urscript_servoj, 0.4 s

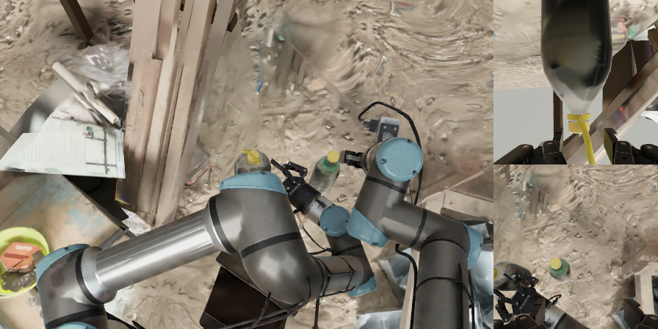R joints 94 -69 104 -143 -87 169, 638 -80 565, 30 7 -95, 26 -97 1, 87. L joints 44 -20 77 -76 -31 197, 613 156 288, 27 95 -16, -96 27 3, 50. Camera 156 -6 1675, 30 15 -94, 45 -89 0
servoj([1.6329, -1.2027, 1.8200, -2.4944, -1.5100, 2.9559]) # right
rq_move(1) # right
servoj([0.7733, -0.3405, 1.3499, -1.3227, -0.5464, 3.4422]) # left
rq_move(111) # left

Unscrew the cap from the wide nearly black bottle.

rq_move(0) # right
servoj([0.8228, -0.6917, 1.7950, -2.2126, -0.7829, 4.1706]) # left
rq_move(112) # left
